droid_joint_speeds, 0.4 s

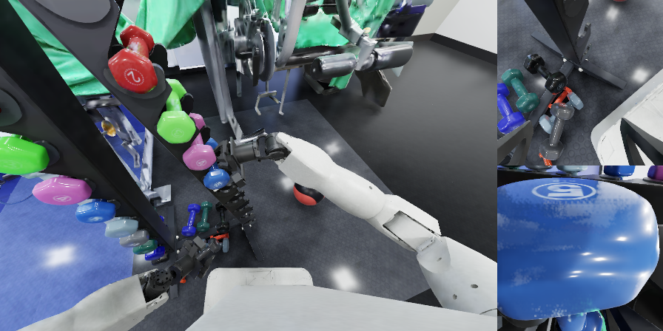R joints -41 -30 56 108 35 35 30, 461 174 761, -7 96 -27, -10 26 96, 45. L joints -38 73 -28 -127 41 12 -16, 242 234 437, 52 -40 -75, -62 -79 0, 85. Torso joints -604. Base. Camera 159 58 1168, 57 -1 -82, 0 -100 0

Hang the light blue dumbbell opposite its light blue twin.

[0.02, -0.30, -0.28, 0.26, -0.23, -0.04, -0.19, 0.51, 0.00, 0.00, 0.00, 0.00, 0.00, 0.00, 0.00, 0.04, 0.000, 0.000, 0.000, 0.009]
